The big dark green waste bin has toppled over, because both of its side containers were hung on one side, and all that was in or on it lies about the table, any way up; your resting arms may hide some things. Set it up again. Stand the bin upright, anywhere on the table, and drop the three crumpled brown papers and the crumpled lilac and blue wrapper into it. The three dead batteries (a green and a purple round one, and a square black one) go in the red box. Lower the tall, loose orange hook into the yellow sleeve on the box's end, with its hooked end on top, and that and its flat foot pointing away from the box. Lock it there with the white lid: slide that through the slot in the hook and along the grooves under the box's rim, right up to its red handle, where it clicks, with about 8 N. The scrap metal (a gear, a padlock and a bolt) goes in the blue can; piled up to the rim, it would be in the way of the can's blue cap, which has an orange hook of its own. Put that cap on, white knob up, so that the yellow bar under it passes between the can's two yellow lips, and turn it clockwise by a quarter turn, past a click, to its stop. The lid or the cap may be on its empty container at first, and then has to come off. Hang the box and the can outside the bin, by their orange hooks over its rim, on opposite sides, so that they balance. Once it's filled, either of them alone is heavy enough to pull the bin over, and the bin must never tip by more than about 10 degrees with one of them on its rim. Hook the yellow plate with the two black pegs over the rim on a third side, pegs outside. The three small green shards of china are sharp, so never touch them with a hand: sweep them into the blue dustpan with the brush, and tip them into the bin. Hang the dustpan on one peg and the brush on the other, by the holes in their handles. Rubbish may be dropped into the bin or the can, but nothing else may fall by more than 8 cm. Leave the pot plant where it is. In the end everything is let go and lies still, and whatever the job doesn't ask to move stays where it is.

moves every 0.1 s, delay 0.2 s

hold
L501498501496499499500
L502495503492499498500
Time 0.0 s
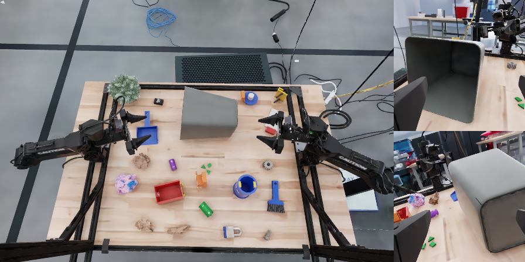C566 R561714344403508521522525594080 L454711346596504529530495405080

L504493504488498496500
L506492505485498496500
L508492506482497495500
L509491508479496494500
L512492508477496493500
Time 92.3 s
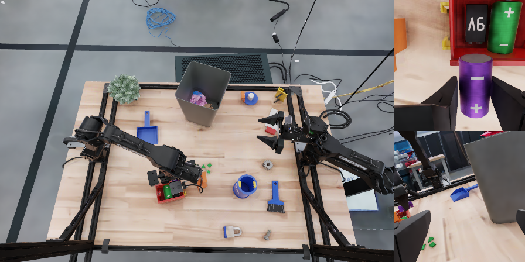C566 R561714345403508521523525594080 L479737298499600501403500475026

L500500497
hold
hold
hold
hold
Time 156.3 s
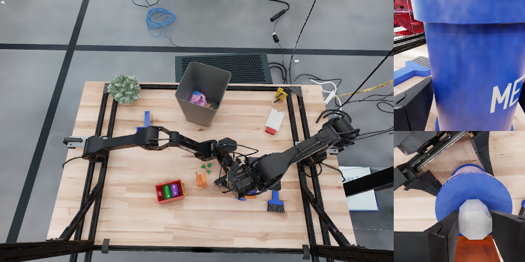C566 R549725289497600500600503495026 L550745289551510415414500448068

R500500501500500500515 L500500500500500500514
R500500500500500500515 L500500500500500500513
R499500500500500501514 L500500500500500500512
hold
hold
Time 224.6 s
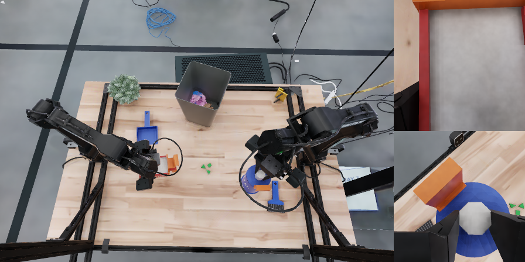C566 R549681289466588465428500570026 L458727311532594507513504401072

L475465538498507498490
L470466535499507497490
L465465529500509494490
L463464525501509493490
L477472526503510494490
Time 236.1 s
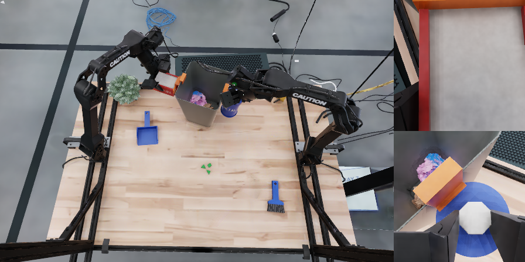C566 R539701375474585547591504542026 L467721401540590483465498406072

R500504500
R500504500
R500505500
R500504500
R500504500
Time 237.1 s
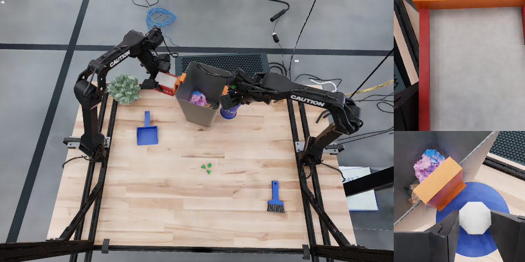C566 R538705375474585547591504542026 L466721402540590483465498406072

hold
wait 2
R500500500500501500515 L499500500500500500514
R500500500499501500515 L500500500500500500509
R500500500500500500514 L500501500500500500508
R500502500
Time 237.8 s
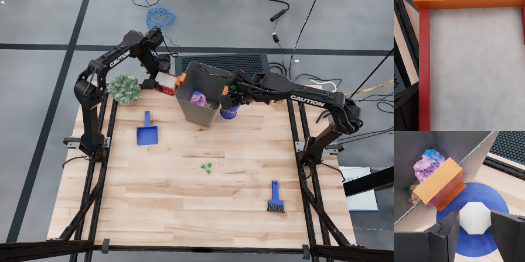C566 R538704375474584547591505542032 L467720402540590483465499406075

R501503499
L499501499
hold
R502487497 L497486500
R504473493 L494472501
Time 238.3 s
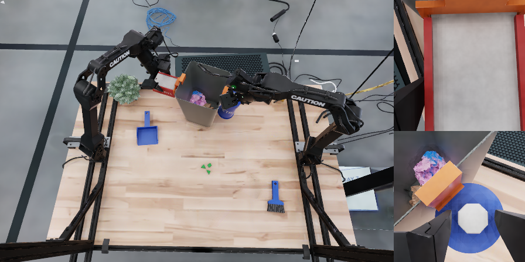C566 R538704375474584547591505541040 L467720401541590483465499407079

R505465492500500501540 L492464502
R505464493500500501540 L493464501
R503478496500500500527 L496479501
R501493498500500500508 L499493500
hold
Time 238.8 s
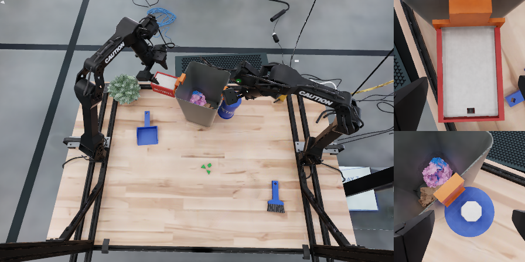C566 R540691373473584547591505542076 L464707402541590484465499406079

hold
hold
hold
hold
hold
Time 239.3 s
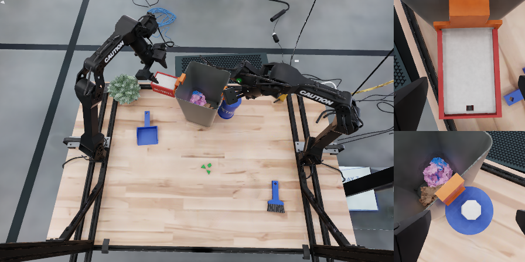C566 R540690372474584547591505542079 L464706402541590483465499407079

R501487500
R501475500
R501480500
R500494500
hold
hold
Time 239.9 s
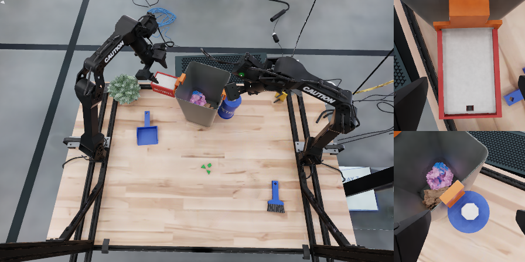C566 R540684372473584547591505542079 L464706402541590483464499407079

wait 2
R502501502
R505504506500499498500
R511508512501498496500
R516512517501497494500
R521517522501496493500
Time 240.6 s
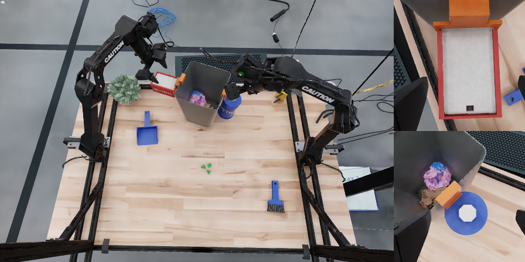C566 R541685374475585547591504542079 L464706402541590483464499407079

R527519525502494492500
R532523526502493490500
R536526526501493489500
R541528525501492490500
R544530523501491490500
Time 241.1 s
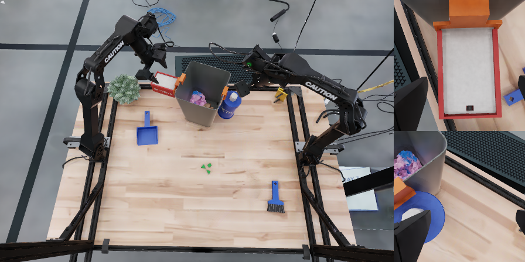C566 R555695385482587546586490550079 L464706402541590483464499407079

R546531519500491489500
R547532515499491490500
R547532510499491491500
R547532507500491491500
R543531502500492492500
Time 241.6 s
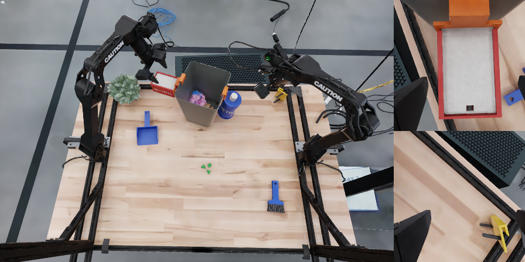C566 R578710395491590543575477562079 L464706402541590483465499407079

R539529499499492493500
R535526497499493493500
R530523496499494494500
R523518496500495496500
R517513496500496498500
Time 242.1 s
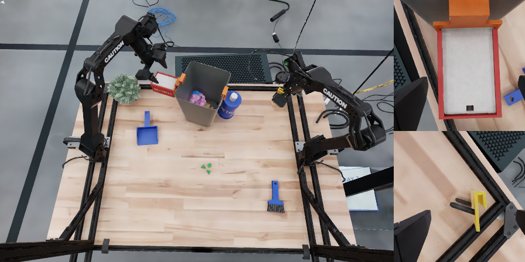C566 R598724394496591540562471572079 L464706402541590483465499407079

R509507497500497499500
R503503499
hold
hold
hold
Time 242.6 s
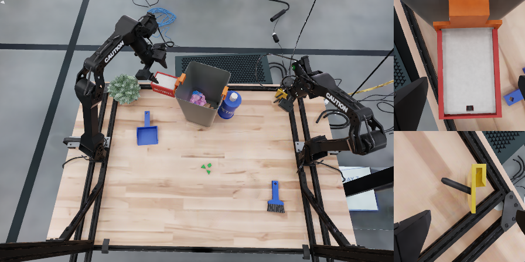C566 R604729393497592540558469575079 L464706402541590483464499407079

hold
R501505502500500500460
R501510504500500500460
R501514506499500499463
R501513506499500499483
R500513505500500500494
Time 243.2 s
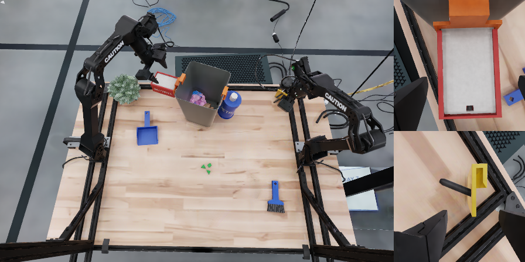C566 R604732394497592540558469575043 L464706402541590483464499407079

R500514505
R499514506
R500510504
R500509504
R499511505
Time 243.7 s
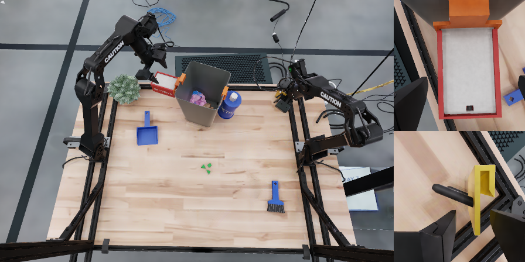C566 R604738397497592540559469575032 L464706402541590483464499407079

R500511504
R500508503
R500506502
R499504501
R500502501500499499469
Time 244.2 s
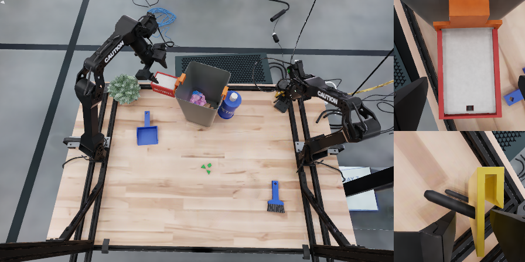C566 R604742398497592540559469575032 L464706402541590483464499407079

R500501500500499499469
R500500500500500500482
hold
hold
hold
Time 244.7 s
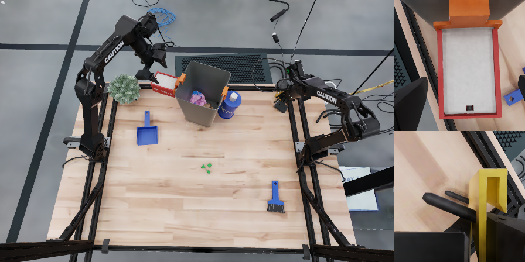C566 R604743399497592540558469575004 L464706402541590483464499407079

R500480499
R500459499
R501448500
R501450498
R500449499
R500448498
R501448498
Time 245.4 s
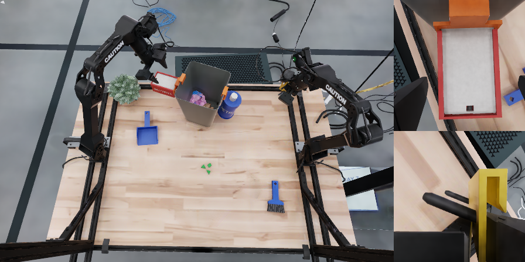C566 R604723399497592540558469575004 L464706402541590483464499407079

R501449498
R500450499
R500449499
R500449498
R501449498
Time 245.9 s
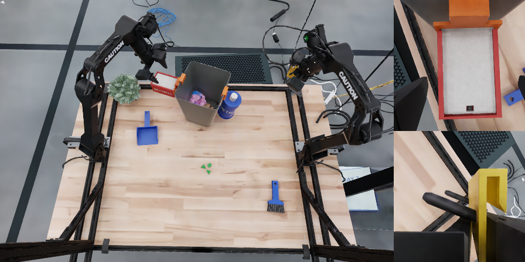C566 R604697399497592540558469575004 L464706402541590483464499407079

R500470499
R500490499
hold
hold
hold
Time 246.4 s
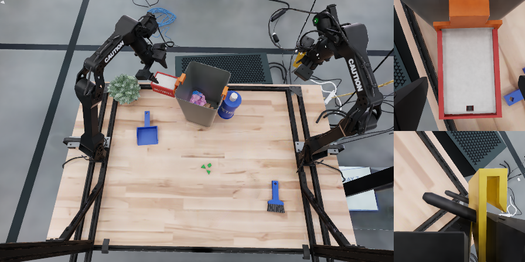C566 R604682398497592540558469575004 L464706402541590483464499407079

R496500502501500501497
R483500504502499505497
R465500506504497510497
R447499506506496515497
R432498503507495519497
R422496495505493524497
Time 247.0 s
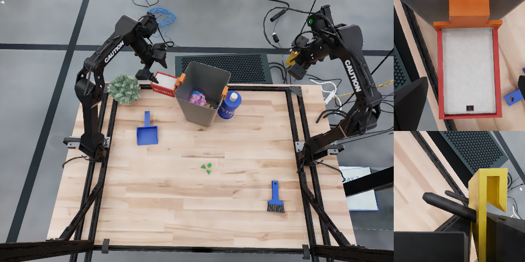C566 R594682400488589543559471576004 L464706402541590483464499407079

R414494484503491527497
R412491473500490528497
R413489461497488528497
R421487452494487527497
R431488446491486524497
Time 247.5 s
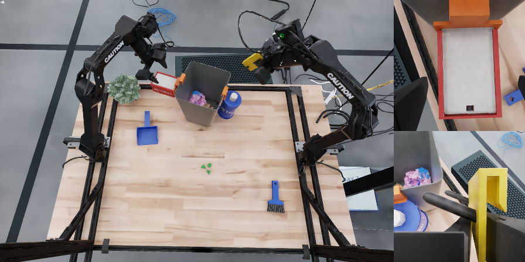C566 R553680394447573544557491582004 L464706402541590483464499407079

R443488445490486521497
R457489449491488517497
R471491459493490512497
R484494475495494507497
R494498490498498503497
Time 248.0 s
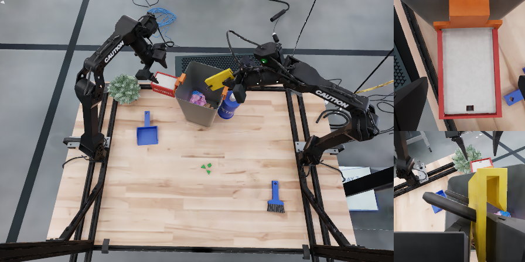C566 R523674369417552521536521591004 L464706402541590483464499407079

R499499498
hold
hold
hold
hold
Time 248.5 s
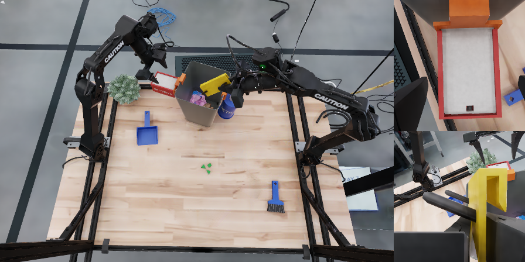C566 R520673364414548516532525591004 L464706402541590483464499407079

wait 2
L505497497503503500500
L519490489512513498500
L536478478523525495500
L550466465532535492500
L556455453537539490500
L555447443539540487500
L548444439538538486500
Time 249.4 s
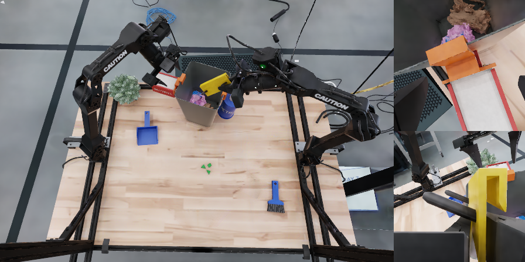C566 R520673365414548517532525591004 L479696392545589497434531431079

L536447441533533486500
L524456450526524487500
L513471468516514491500
L505489487506506497500
L500498498
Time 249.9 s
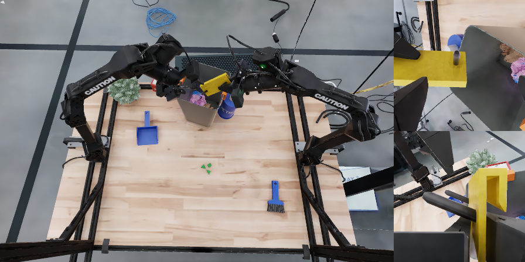C566 R520673365414548517532525591004 L499672364568572510427568502079

hold
hold
hold
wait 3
L504501500501499500460
L508503501502499500460
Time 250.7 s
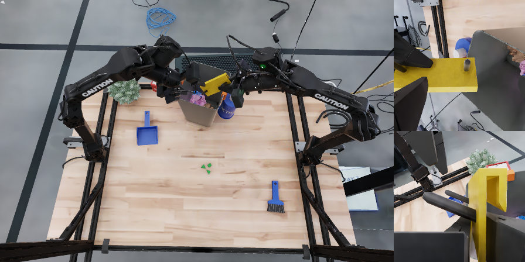C566 R520673365414548517532525591004 L500670363570571510428569506079

L510506502501499499465
L510508502500500499485
L511510502500500500495
L512510502
L511510502
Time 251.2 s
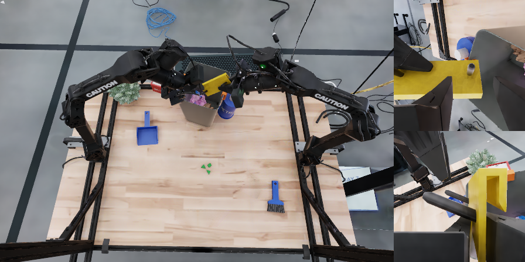C566 R520673365414548517532525591004 L503673363570571512429570507034

L506505501
L504505501
L505505501
L506505502
L504504501
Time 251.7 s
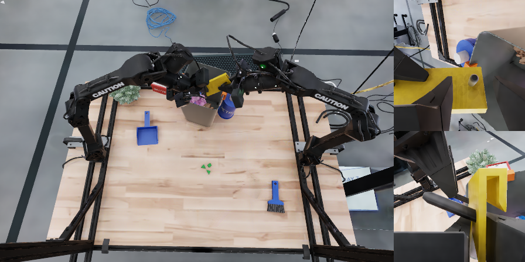C566 R520673365414548517532525591004 L507677364570571512428569507034

L504503501
L504502501
L503503501
L503502501
L502502501
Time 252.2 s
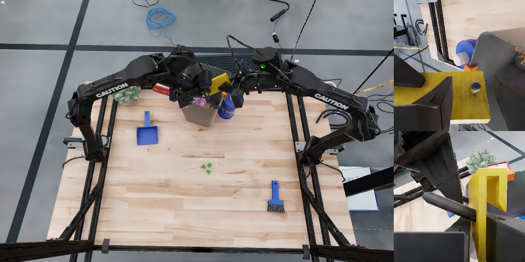C566 R520673365414548517532525591004 L509679364569571512428569507034

L501501501500500500466
L500500500500500500466
L500500500500500500479
L500500500500500500494
L500500500500500500494
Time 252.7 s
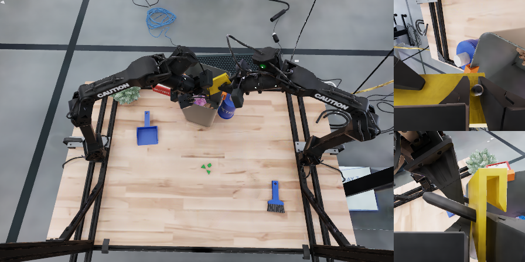C566 R520673365414548517532525591004 L510680364570571512428569507007

L500500501500499500494
hold
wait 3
R500500500500500500517
R500501500500500500517
R500500500500500500513
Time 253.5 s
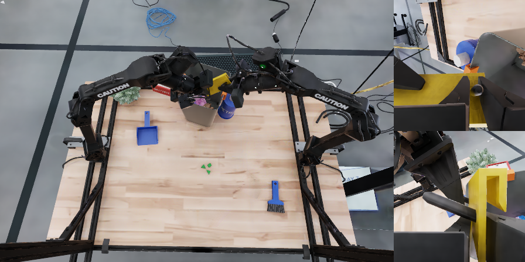C566 R520673365414548517532525591005 L510680364570571512428569507007

hold
hold
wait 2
R505498499500500500506
R509495499500500500506
R511495498
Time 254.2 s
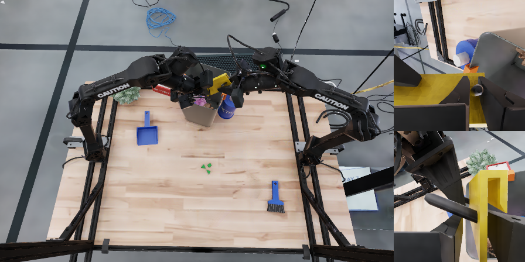C566 R520673364414548517532525591020 L510680364569571512428569507007

R509494498
R508495498
R507496498
R506496498
R506497498500499500540
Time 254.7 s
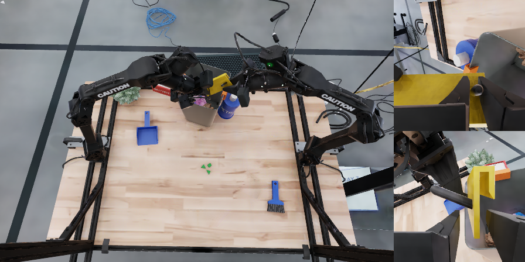C566 R525671364414548517532526591025 L510680364569571512428569507007

R506497499500500500540
R505497499500500500540
R504497499500500500523
R504497499500500500511
R505497499
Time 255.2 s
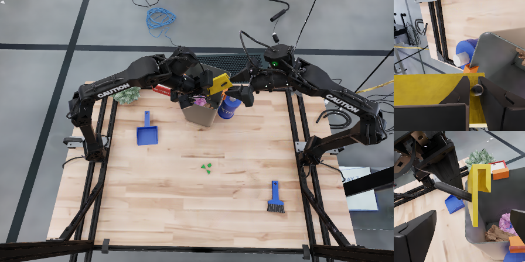C566 R527669363414548517532526591073 L510680364569571512428569507007

R505498499
R504497499
R504498499
R504497499
R504497499
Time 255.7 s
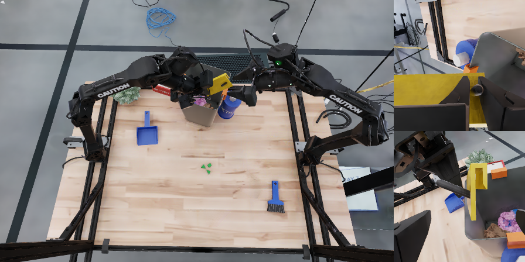C566 R530668363414548517533526591079 L510680364569571512428569507007

R505497499
R505497499
R503498499
hold
hold
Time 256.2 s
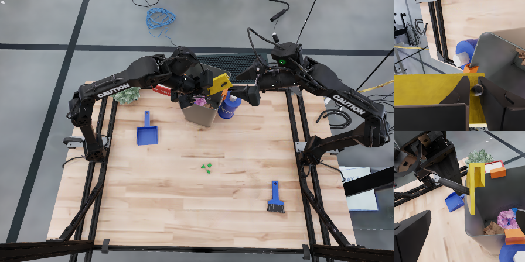C566 R532667363414548517533526591079 L510680364569571512428569507007

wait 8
L491511494503500506494
L483520486507499513494
L486518489506499511494
L484516490507499512494
L478519488508499514494
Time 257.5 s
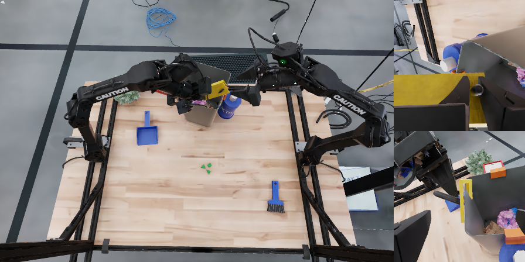C566 R532667363414548517532526591079 L506684361562577517422561510007

L473521486511501517494
L472519489512501517494
L472514491512502516494
L471513492513502516494
L472510494514503515494
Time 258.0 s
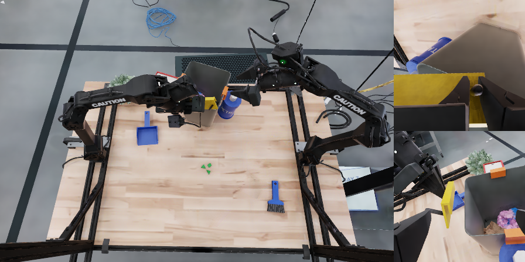C566 R532667363414548517532526591079 L494692355542586530410537521007

L472507494514503514494
L476504498514504513494
L479503501514504514494
L495503509509503509494
L507504513504501504494
